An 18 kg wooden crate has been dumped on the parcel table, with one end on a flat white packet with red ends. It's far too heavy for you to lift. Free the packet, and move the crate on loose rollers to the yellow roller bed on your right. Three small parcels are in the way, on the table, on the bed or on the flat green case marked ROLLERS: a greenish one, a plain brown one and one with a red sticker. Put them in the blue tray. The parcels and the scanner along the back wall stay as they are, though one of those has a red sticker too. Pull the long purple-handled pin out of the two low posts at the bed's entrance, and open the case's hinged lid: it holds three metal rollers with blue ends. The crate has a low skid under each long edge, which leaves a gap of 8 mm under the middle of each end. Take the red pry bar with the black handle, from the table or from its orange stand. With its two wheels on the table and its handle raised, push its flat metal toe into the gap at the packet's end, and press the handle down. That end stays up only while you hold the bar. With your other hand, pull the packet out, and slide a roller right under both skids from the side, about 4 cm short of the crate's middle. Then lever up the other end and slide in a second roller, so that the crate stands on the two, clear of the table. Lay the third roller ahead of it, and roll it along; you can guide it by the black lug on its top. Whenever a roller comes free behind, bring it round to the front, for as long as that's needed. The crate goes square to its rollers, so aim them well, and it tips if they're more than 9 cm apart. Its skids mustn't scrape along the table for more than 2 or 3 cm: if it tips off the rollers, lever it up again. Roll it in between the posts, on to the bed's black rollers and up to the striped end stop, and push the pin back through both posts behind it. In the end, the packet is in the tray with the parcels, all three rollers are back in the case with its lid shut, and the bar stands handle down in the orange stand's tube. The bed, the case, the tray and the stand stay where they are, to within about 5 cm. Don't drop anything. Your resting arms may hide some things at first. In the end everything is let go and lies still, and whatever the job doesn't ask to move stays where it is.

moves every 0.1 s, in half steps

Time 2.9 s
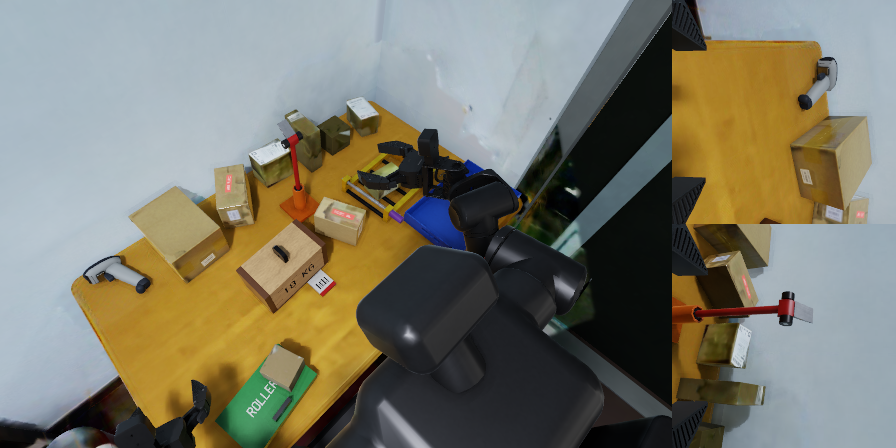C555 R514678425418528550552500586108e594704328 L408714289462558572589501546108e495697196

R494504485498494499500
R488510470496490499500
R481518454494484498500
R475522442493480497500e536492493
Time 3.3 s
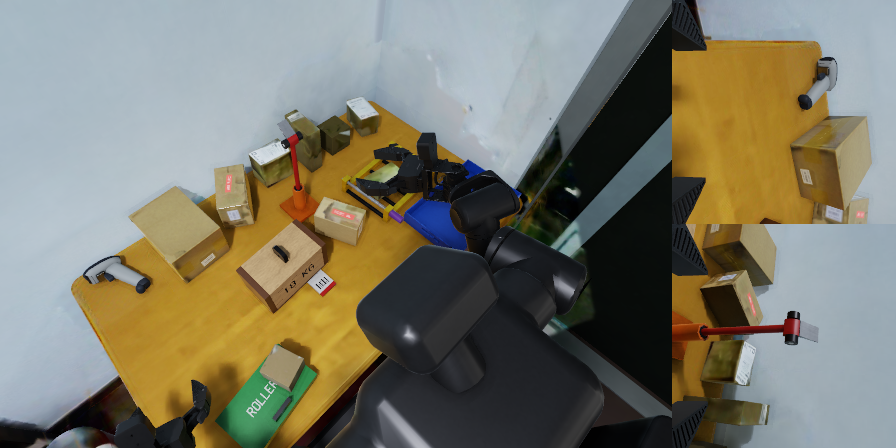C555 R511680418414529541544503590108e597703328 L408714289462558572589501546108e495697196

R473524435493478497500e539490496
R476524437493478497500
R475524436491478498500
R475524436493478497500
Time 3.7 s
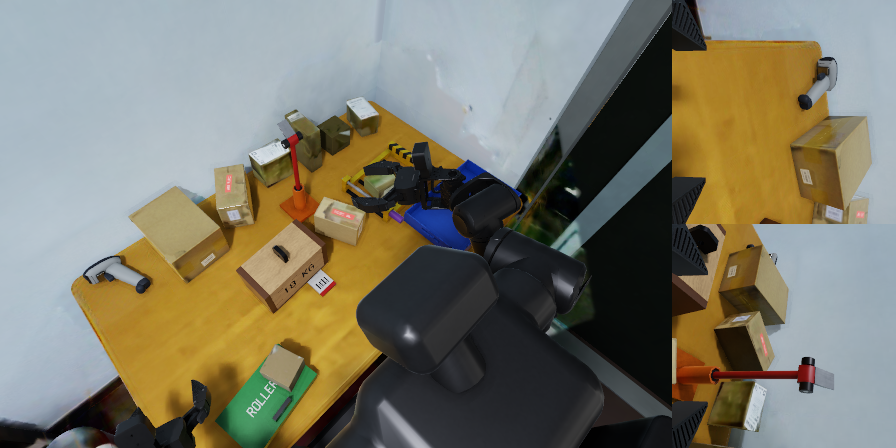C555 R506684405409533526530508595108e602702327 L408714289462558572589501546108e495697196

R473524435494476495500e534486509
R473522435495476493500e536484516
R475526439496476489500
R473524435496474489500
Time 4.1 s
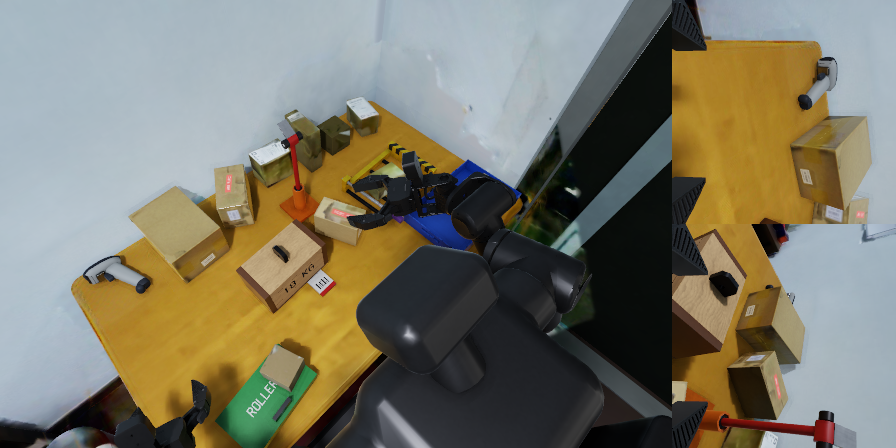C555 R501689392408538509513510599108e608699331 L408714289462558572589501546108e495697196

R470520435497472487500
R470520435500470484500
R469520437501468483500
R472520436501468483500
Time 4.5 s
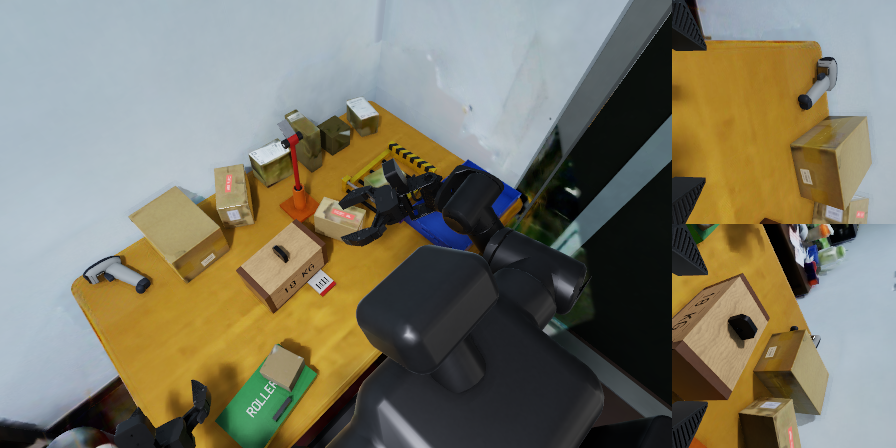C555 R495693379413549489493510599108e609695342 L408714289462558572589501546108e495697196

R471518438503470484500
R471518438503470484500
R470518435501468483500
R472518436501468483500e474464577
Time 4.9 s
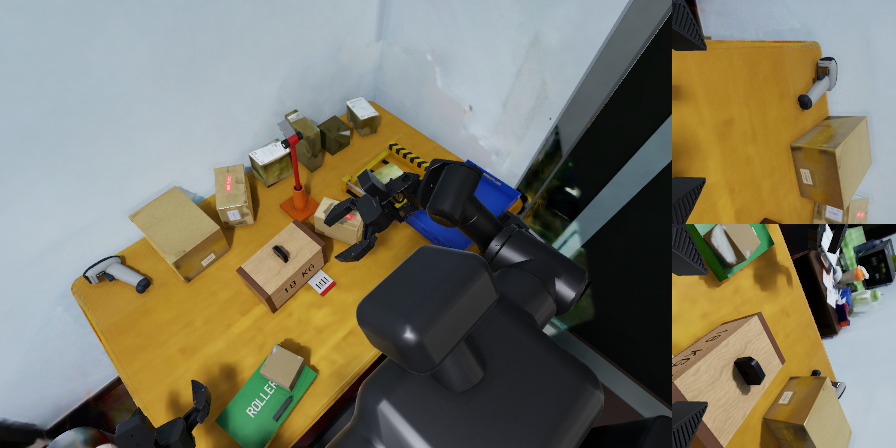C555 R490697365424558472473511596108e606690355 L408714289462558572589501546108e495697196

R472518439503468484500e467462573
R474520443503470484500
R472520439501470483500
R472518436501468483500
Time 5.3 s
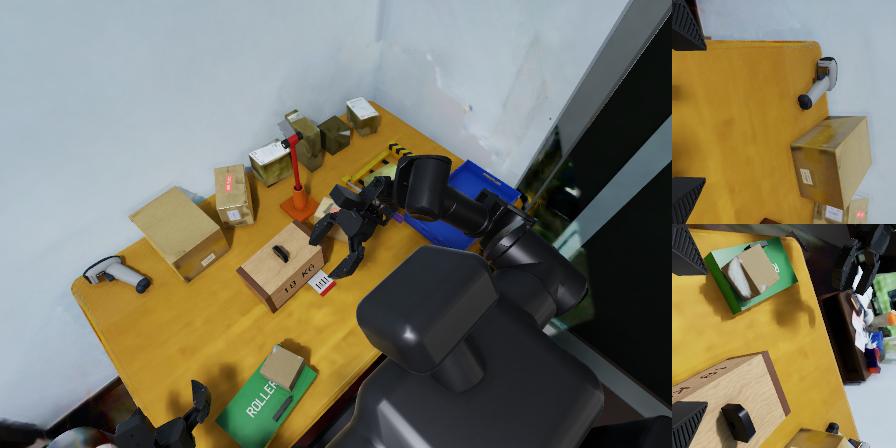C555 R485701353439567457455515588108e596683368 L408714289462558572589501546108e495697196

R472516439503468484500
R474518440504470483500
R472518439504470483500
R471518438503468484500e419456537
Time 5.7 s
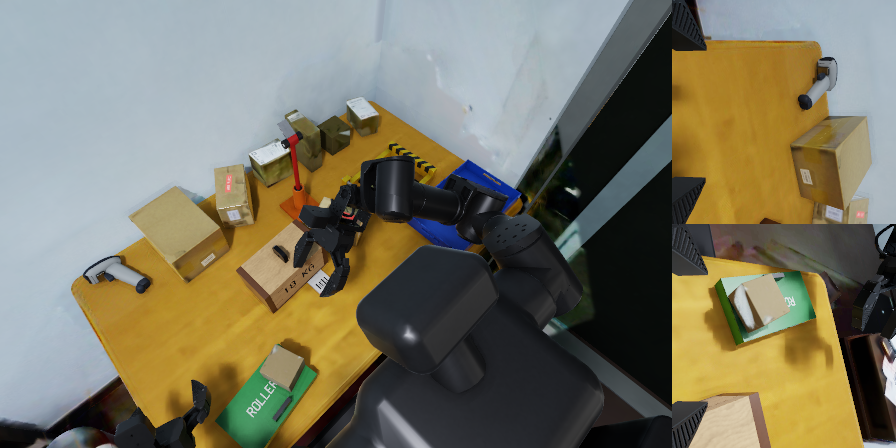C555 R479705340459574446438521576108e581677376 L408714289462558572589501546108e495697196

R472520439503470484500e421456531
R474520443506472487500
R476518440509472489500
R476522440512474492500
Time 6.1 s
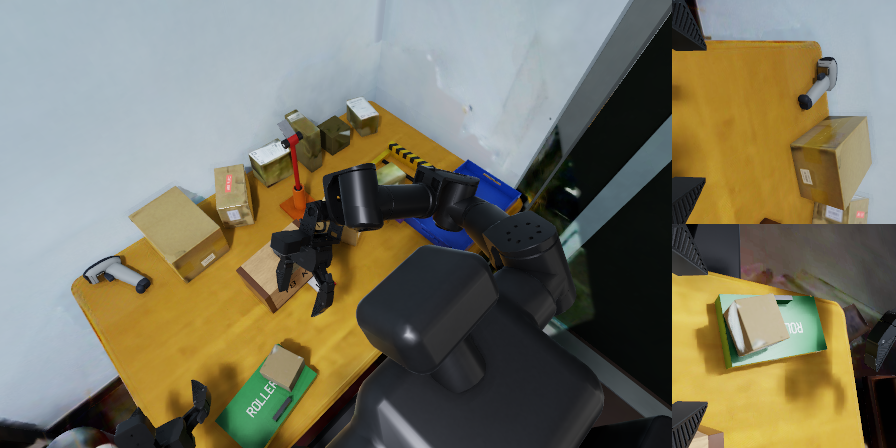C555 R474709328477579443427524564108e565670379 L408714289462558572589501546108e495697196

R478524438517476495500
R481524438521478499500
R483524438524480502500
R486524440525480504500
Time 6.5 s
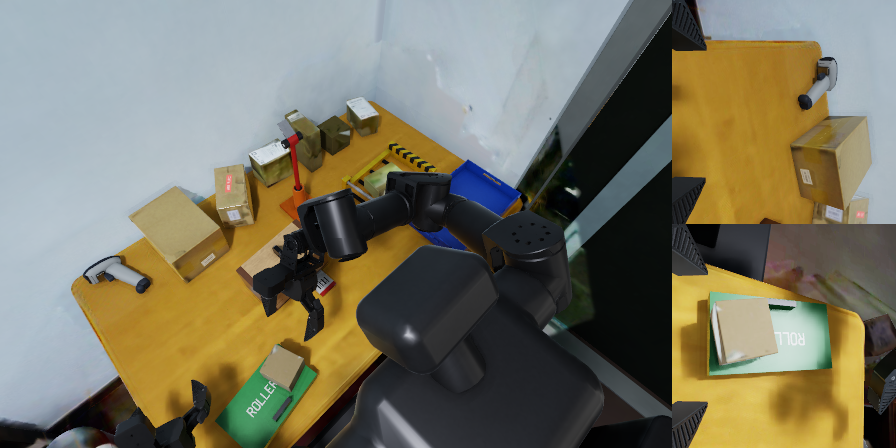C555 R470714316484587453418515556108e551667377 L408714289462558572589501546108e495697196

R494516459515486504500
R495514468513490503500
R493514471516492503500e462480490
R496512463513488503500e462478490
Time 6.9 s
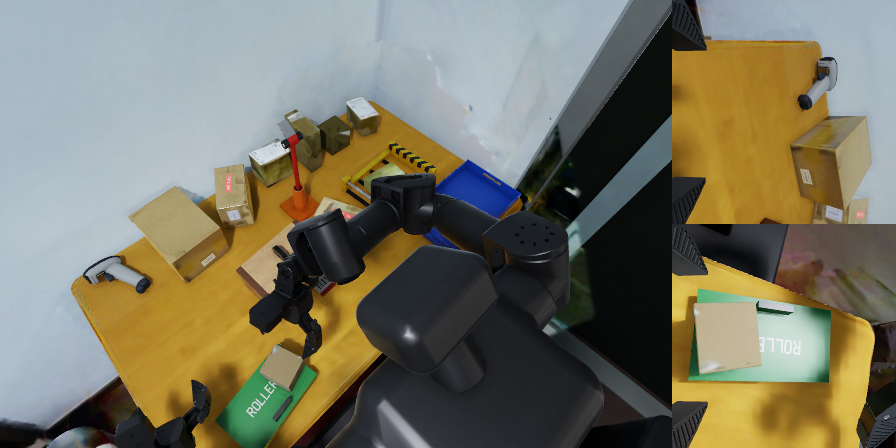C555 R468717309485591461414507551108e543665374 L408714289462558572589501546108e495697196

R495510478510492503500
R497508485507496501500
R498508486506496499500
R494506488506496502500
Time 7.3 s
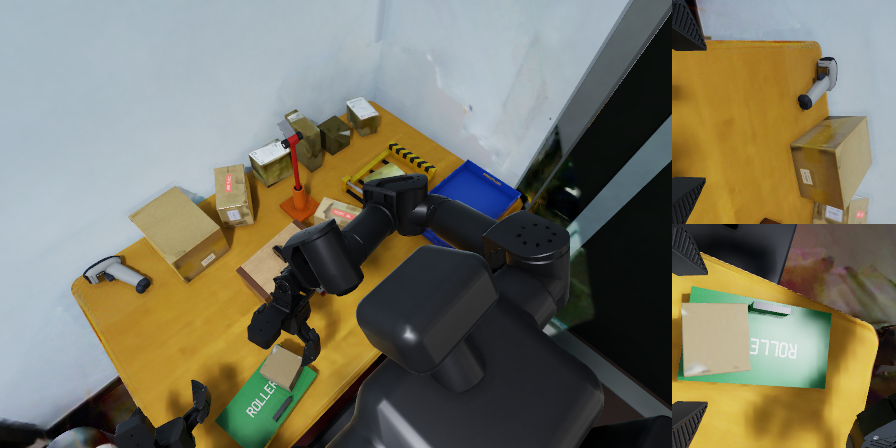C555 R467718306485593465412503548108e539663372 L408714289462558572589501546108e495697196

R497508487507496501500
R498508486507494501500e480480497
R496506486506494502500e481478498
R497504495504498501500
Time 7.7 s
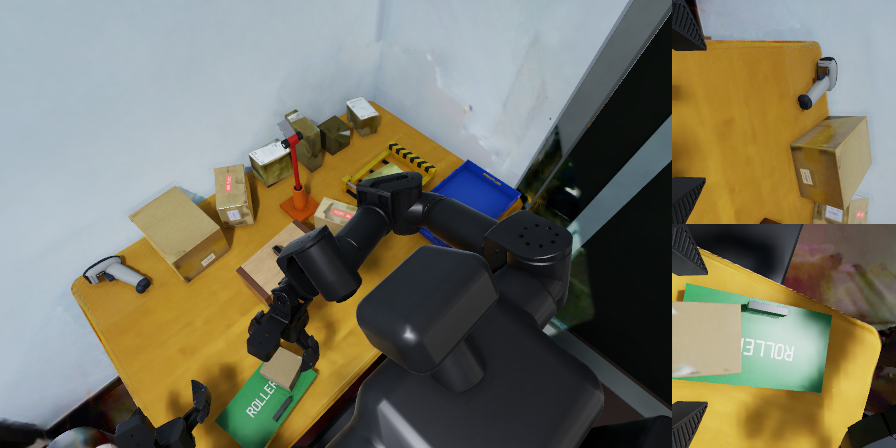C555 R466719303484594469411500545108e536660371 L408714289462558572589501546108e495697196

R501504496
R501504498
hold
hold
R503502497
R503502497
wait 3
R500514500
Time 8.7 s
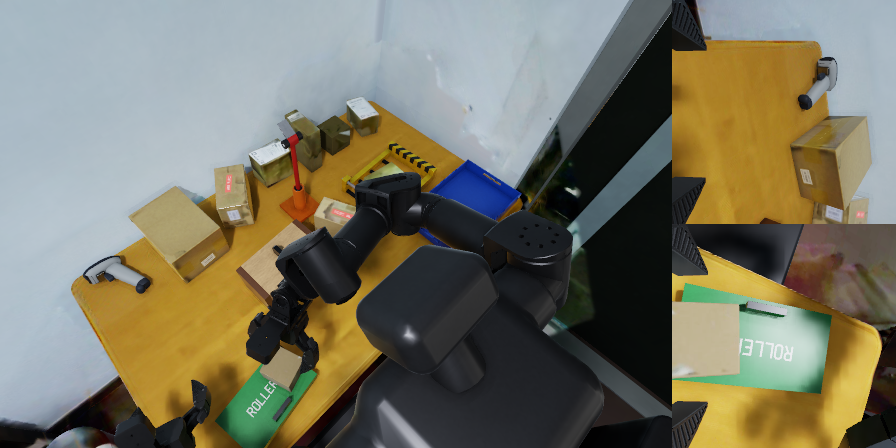C555 R466720303485594469411500545108e535661370 L408714289462558572589501546108e495697196

R500528500
R502540501501498498500
R500542503
R500534503
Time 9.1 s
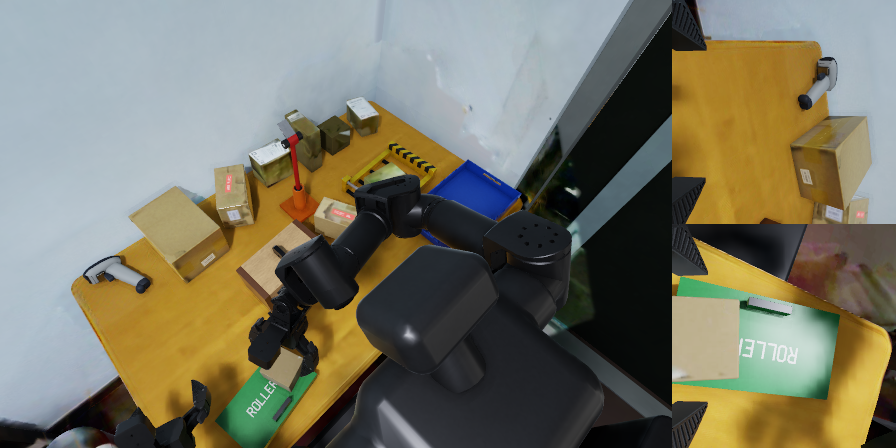C555 R466726303485594469410500544108e536662370 L408714289462558572589501546108e495697196

R500528503
R500524503e503494505
R502522504e502490507
R499516507
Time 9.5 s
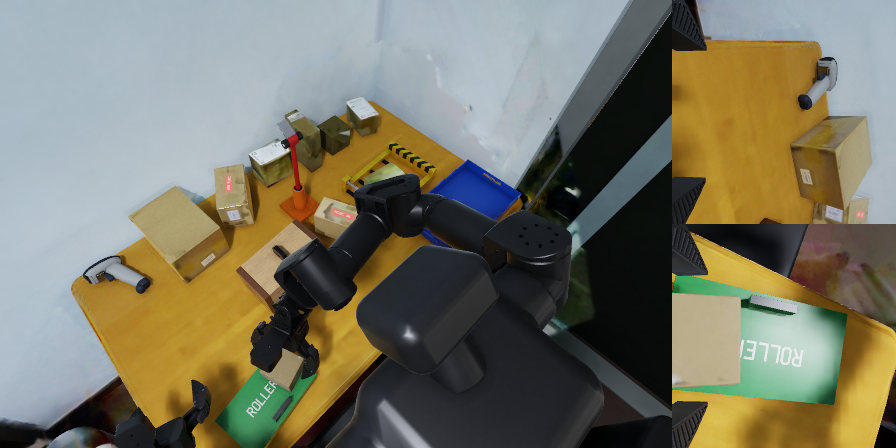C555 R466731302486594469410501544108e537662370 L408714289462558572589501546108e495697196

R499512504
R500514503
R500516503
R500516503
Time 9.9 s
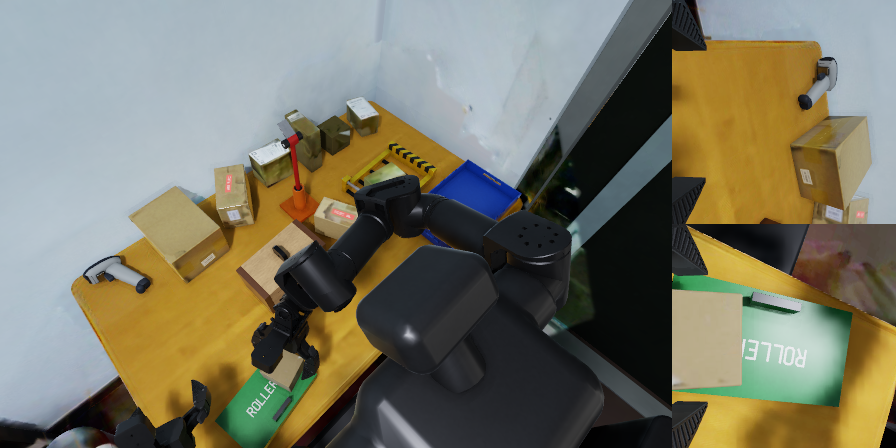C555 R466733303486594469410501544108e537663370 L408714289462558572589501546108e495697196

R500510503500500500460
R500504503500500500460e499492504
R500502503500502500460e499490504
R498500506502502501460
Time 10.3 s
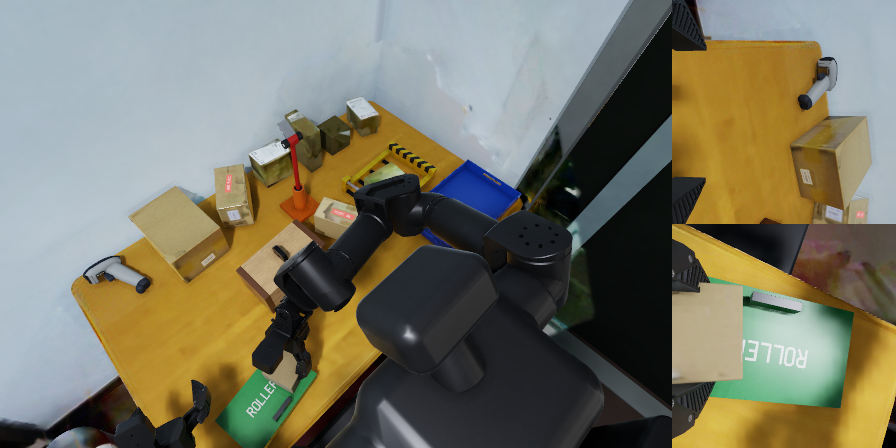C555 R466734302485594469410501544068e537662371 L408714289462558572589501546108e495697196

R499500504502500501460
R499502504500500500460
R499502504500500500460
R499502504500500500460
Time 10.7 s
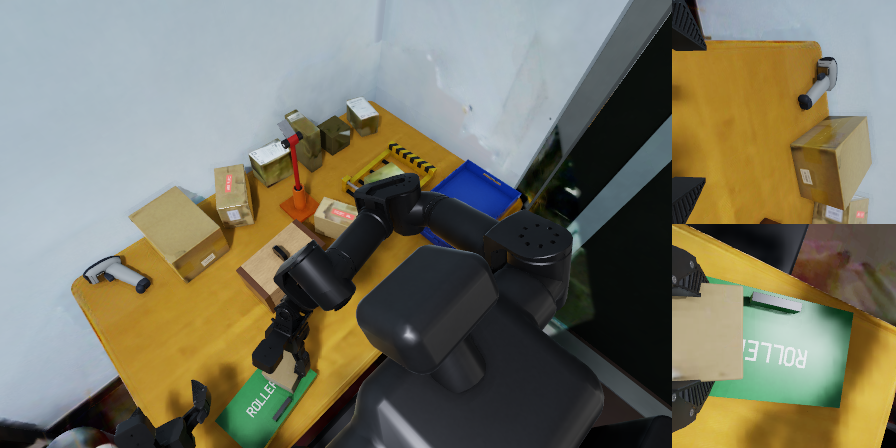C555 R466734302485594469410501544065e537662371 L408714289462558572589501546108e495697196

R499502504
R499502504
R499502504
R499502504
R500502503
R500502503
R499502504
R500502503
R500488503
R500472503
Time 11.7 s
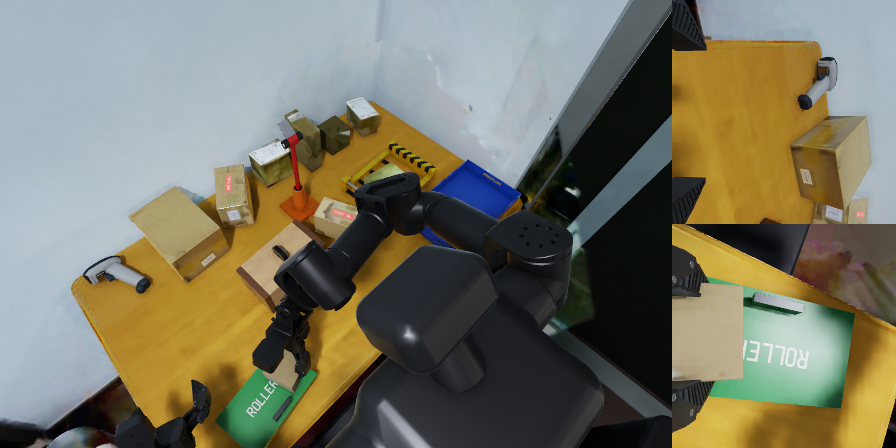C555 R467733303486594469410501544064e537661371 L408714289462558572589501546108e495697196

R501444506
R498422506
R513446526499504504490
R532476544500506503490
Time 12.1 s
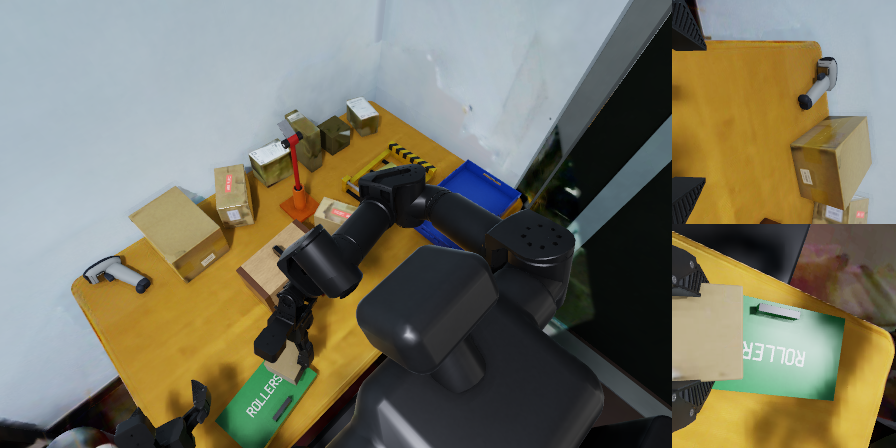C555 R470724306486594470411501545064e539657375 L408714289462558572589501546108e495697196

R547494553e556478545
R545492549499504502490e560472546
R544494556
R548496552502504501490
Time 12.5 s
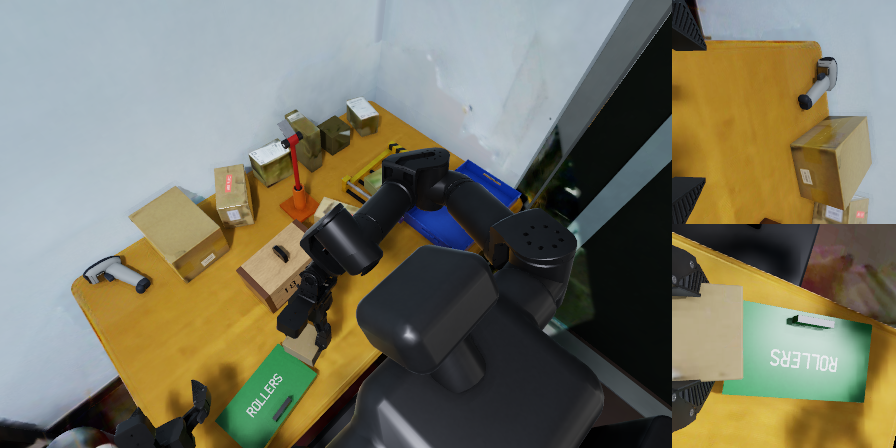C555 R480723317484594470412501548064e552653383 L408714289462558572589501546108e495697196

R550496553
R548496552500504500490
R547498553
R548498552502504501490
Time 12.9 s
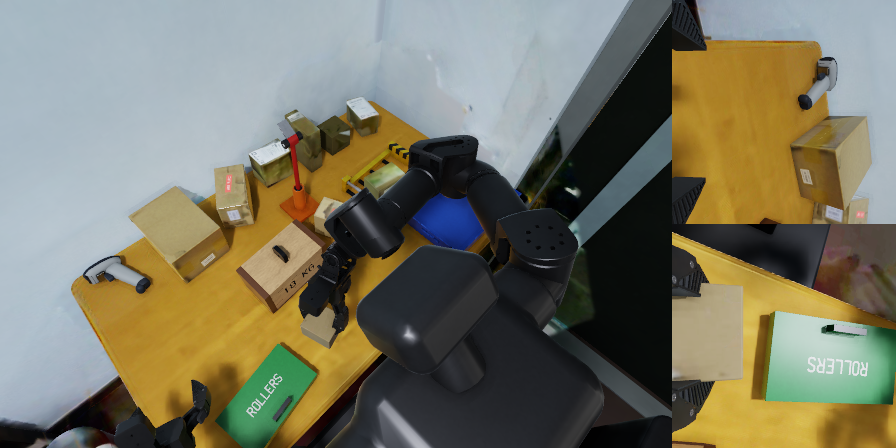C555 R490723327484594470413501550064e567650388 L408714289462558572589501546108e495697196

R550496553502506501490
R551496551
R550498553500504500490
R550500553
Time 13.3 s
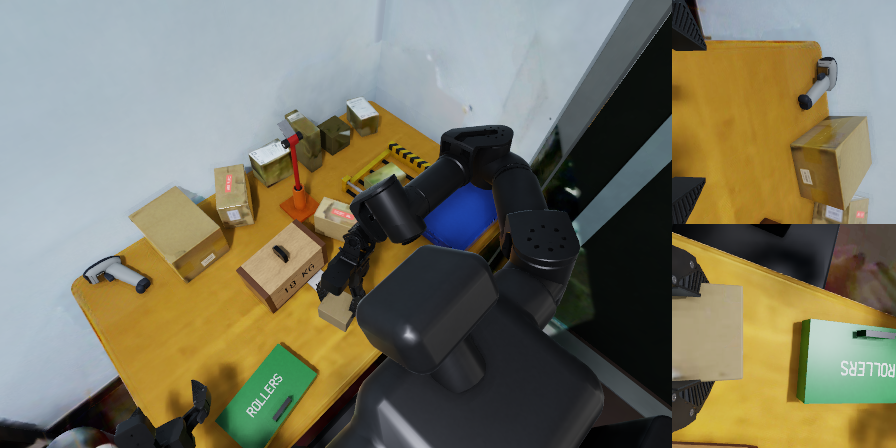C555 R500722337482594471415500552064e584645390 L408714289462558572589501546108e495697196

R551500551500506500490
R551498551500506500490
R551498551
R548500552502504501490
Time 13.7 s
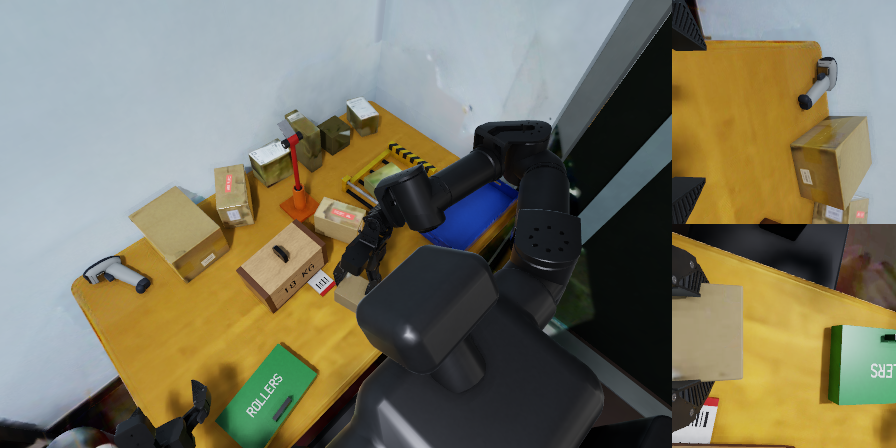C555 R510722348481594471416500554064e601640388 L408714289462558572589501546108e495697196

R551500551500506500490
R552500550501506498490
R550500553501506498490
R548498552
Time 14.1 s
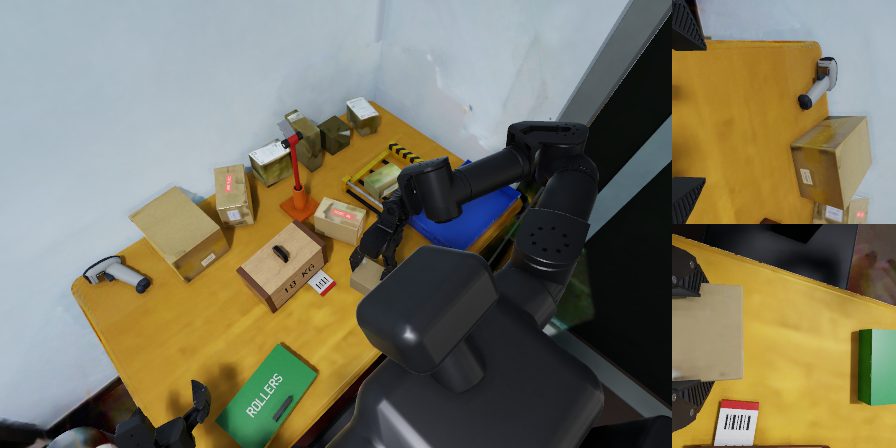C555 R520722358481594472418501557064e615637383 L408714289462558572589501546108e495697196

R549500554500506500490
R550500553500508500490
R551500551500506500490
R551502551
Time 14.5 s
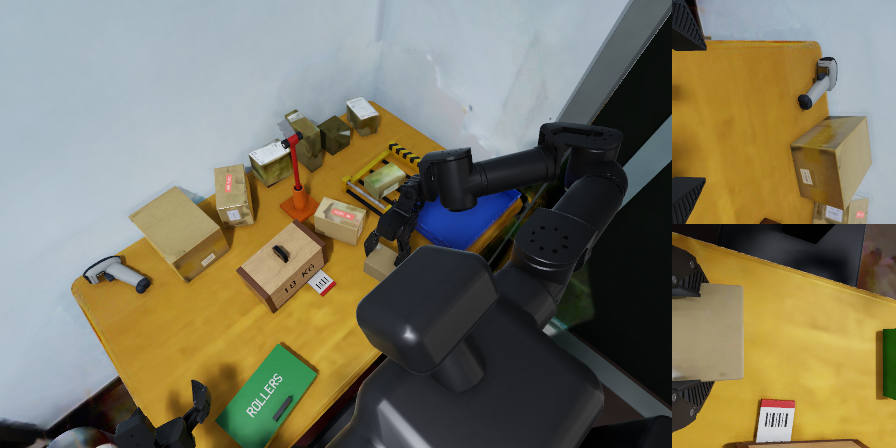C555 R530722368480594472419500559064e626634375 L408714289462558572589501546108e495697196

R553502553500506500490
R553502553500508500490
R553502553501506498490
R553502553
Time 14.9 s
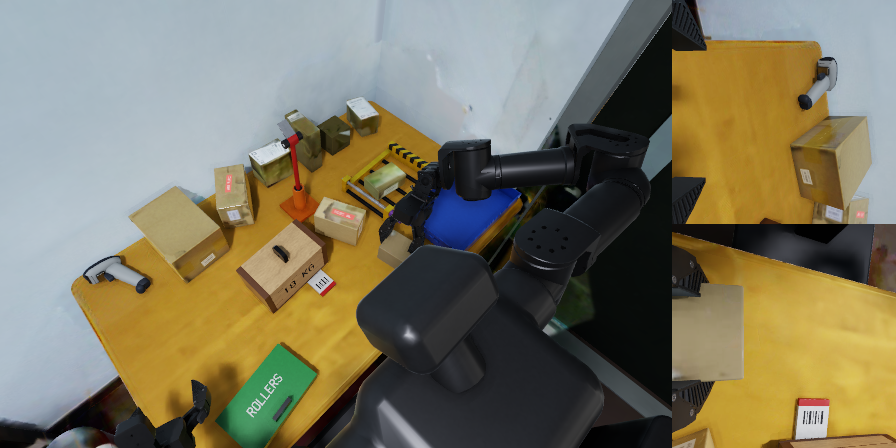C555 R540722379479594473421500561065e633631369 L408714289462558572589501546108e495697196

R551502551500506500490
R553502553500508500490e517478483
R554502551e511478486
R550498556501504498490
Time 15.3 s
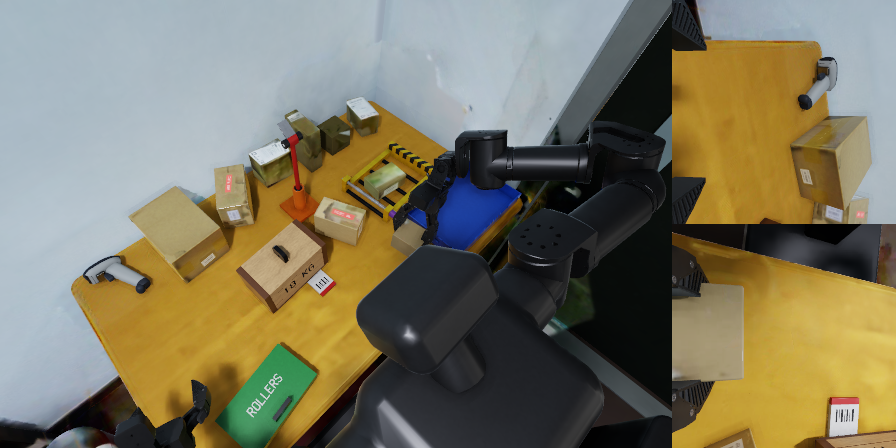C555 R551722388478594473423500564065e637628366 L408714289462558572589501546108e495697196

R550498556
R547496556503506500490
R550500556500506500490
R550502553500506500490
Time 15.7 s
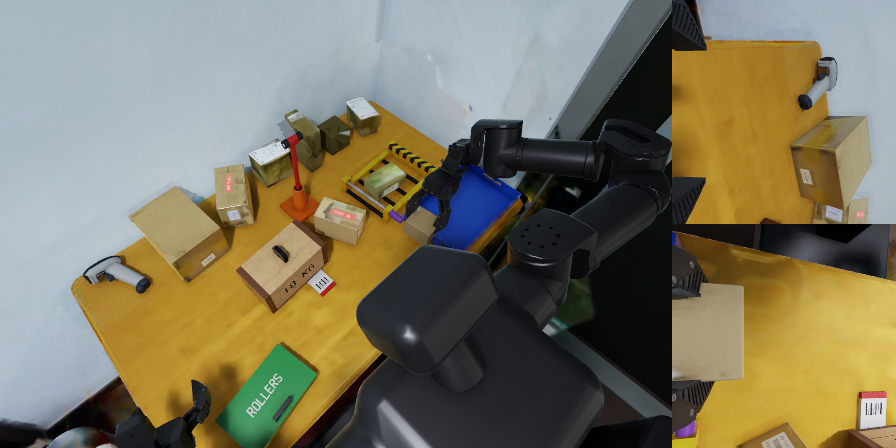C555 R561722400477594474425500566065e638627364 L408714289462558572589501546108e495697196

R553506553501506498490
R552504550
R552506550498504499490
R550508550500506500490
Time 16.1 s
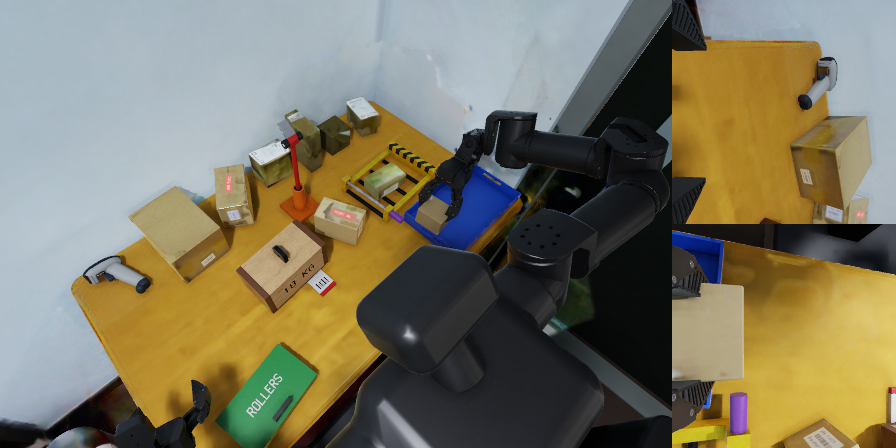C555 R571723410477594475427500568065e637628365 L408714289462558572589501546108e495697196

R550508550
R550506550498504499490
R550506550498506499490
R548508552
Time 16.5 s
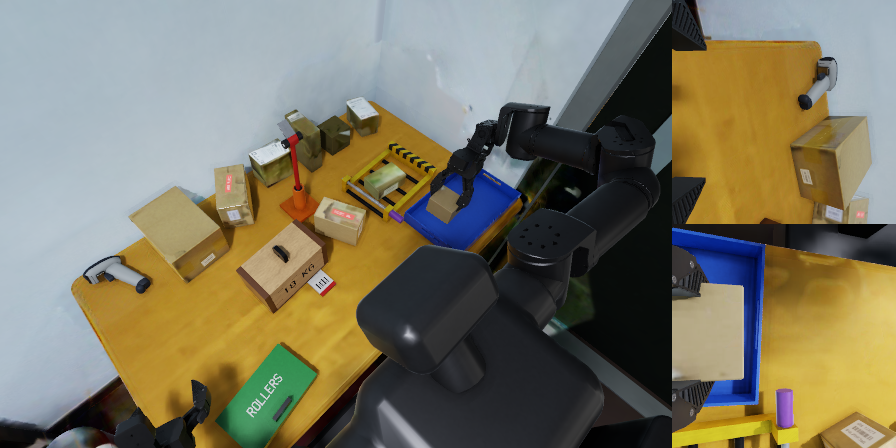C555 R581724420476594475429500570065e635630368 L408714289462558572589501546108e495697196

R550508550500504500490
R550508550500506500490
R546514545
R540522540501504498490
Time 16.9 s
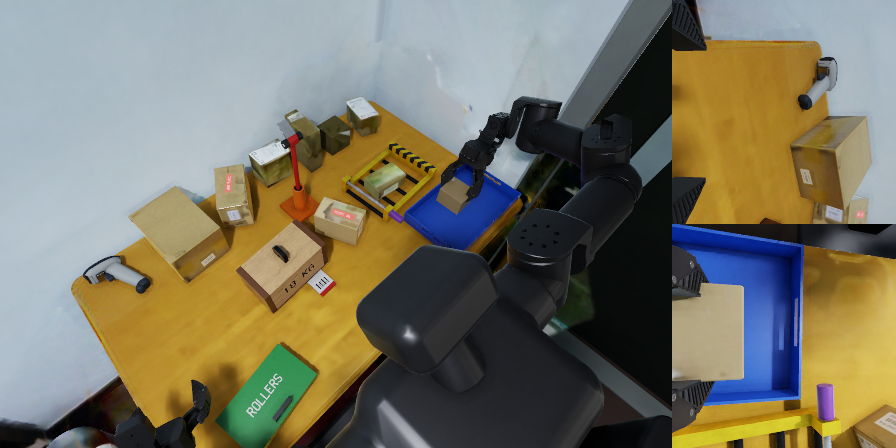C555 R591726430475594477431500572065e630634373 L408714289462558572589501546108e495697196

R524538524
R512546510
R504540501
R503532500
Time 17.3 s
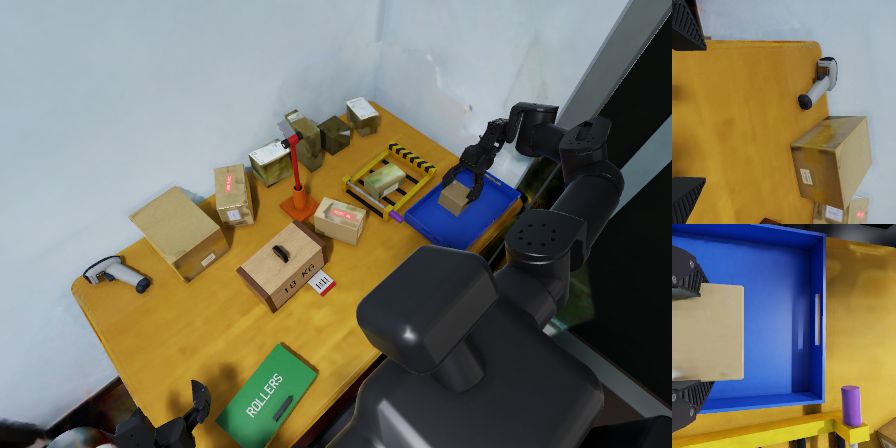C555 R593734433475594477431500573065e625638376 L408714289462558572589501546108e495697196

R501528498
R500524497
R501518498
R500516500
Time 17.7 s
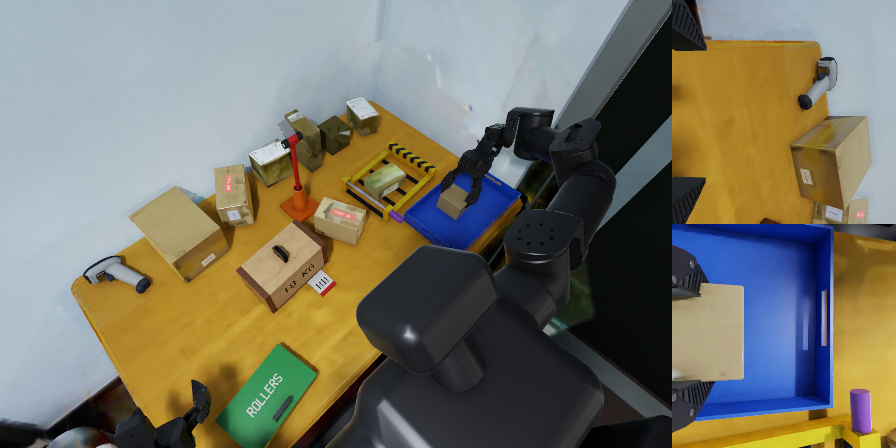C555 R593738433475594477431500573065e623640378 L408714289462558572589501546108e495697196

R501516498
R500516497
R498516499
R498510499
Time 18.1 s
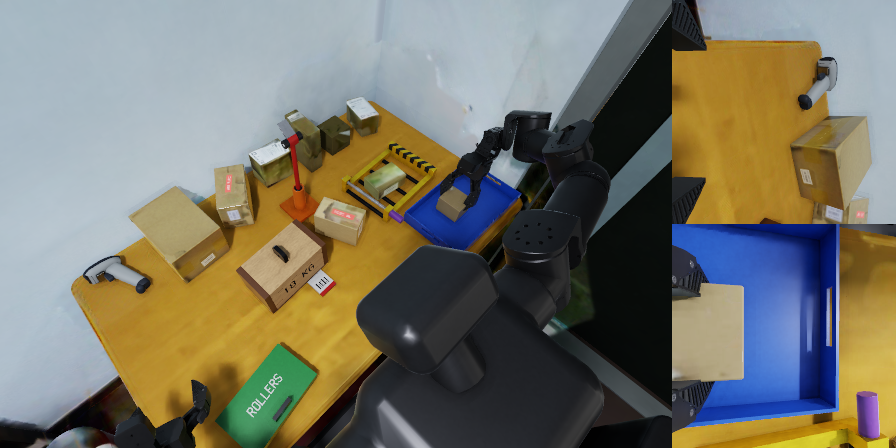C555 R593741433475594477431500573065e621642378 L408714289462558572589501546108e495697196

R500504497
hold
hold
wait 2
R500500500500500500517
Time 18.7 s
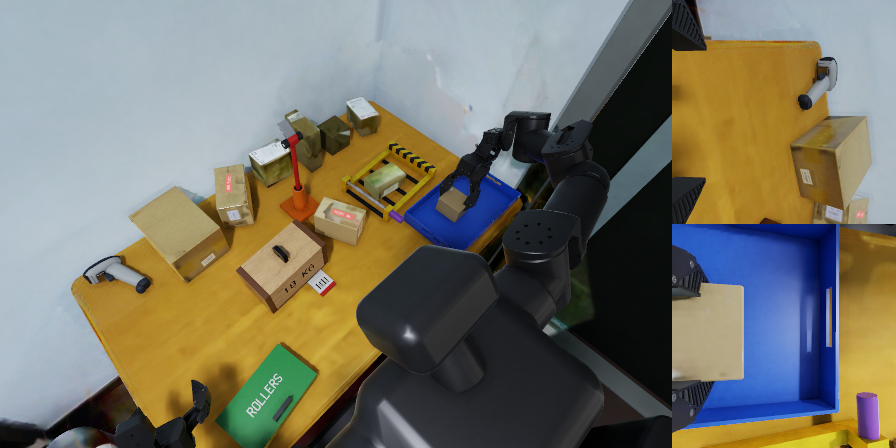C555 R593741432475594477431500573065e621642379 L408714289462558572589501546108e495697196

R500500500500500500517
R500500500500500500514
R500500500500500500506
hold
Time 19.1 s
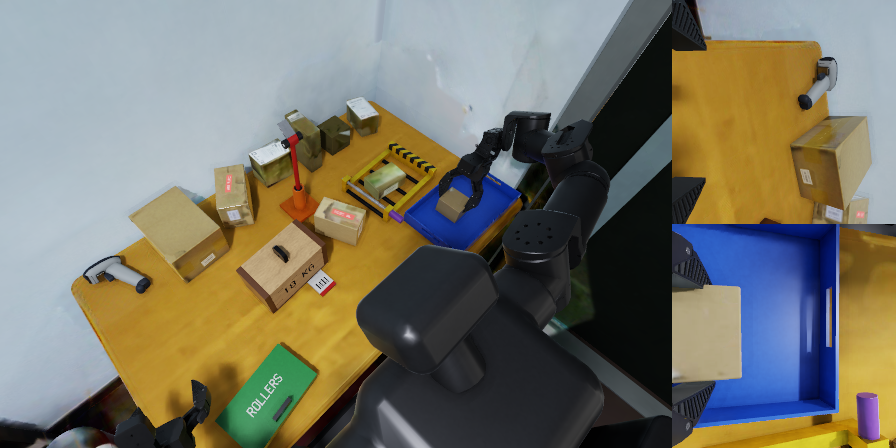C555 R593741432475594477431500573080e621642378 L408714289462558572589501546108e495697196

hold
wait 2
R499484502
R499470502
R495440506
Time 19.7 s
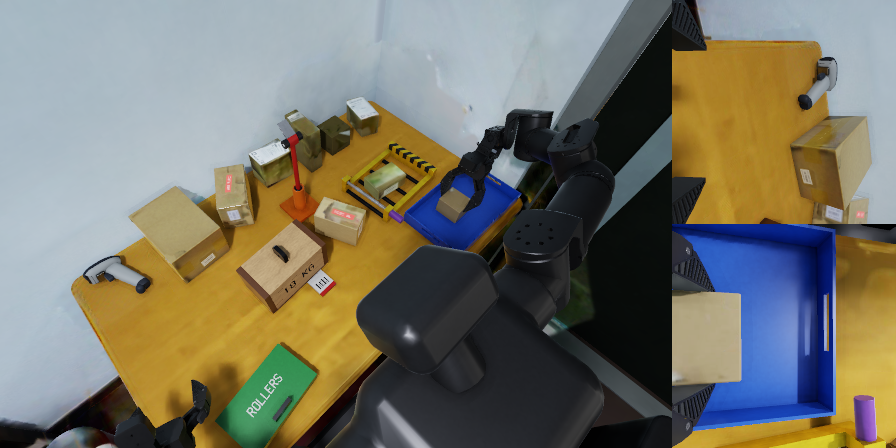C555 R594738431477594476431502573080e623640377 L408714289462558572589501546108e495697196

R491420508
R480436515502516504527
R471462517502528504527
R470482512502534501521
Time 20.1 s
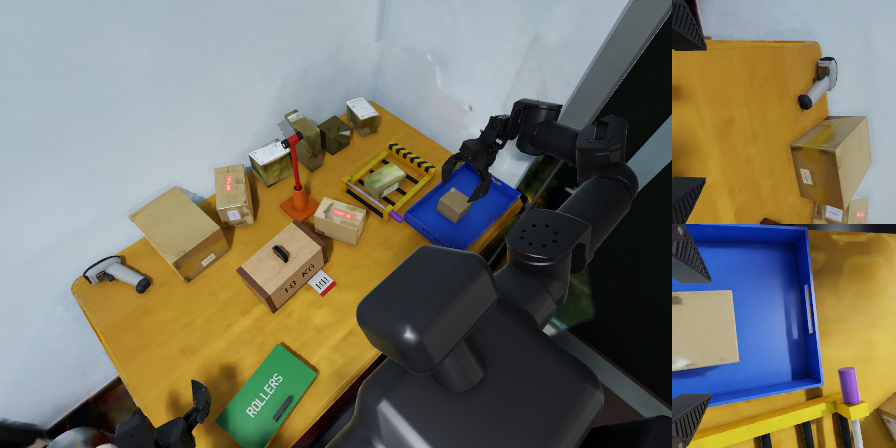C555 R592728433473594479443502582102e630634372 L408714289462558572589501546108e495697196

R469488513503536503509
R468490511502536504500
R470490512500536503500
R469492513502536501500
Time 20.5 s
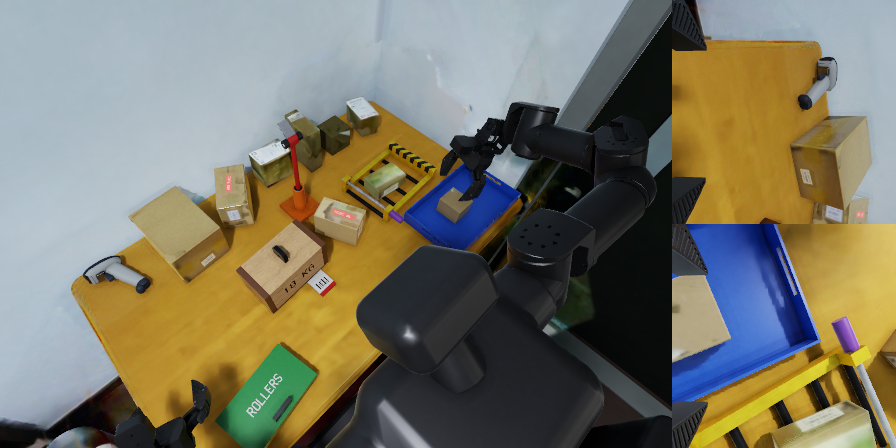C555 R587728436469594488468501595108e635631368 L408714289462558572589501546108e495697196

R467492515502536501500
R470490512502536501500
R469490513502536501500
R469490513502536501500
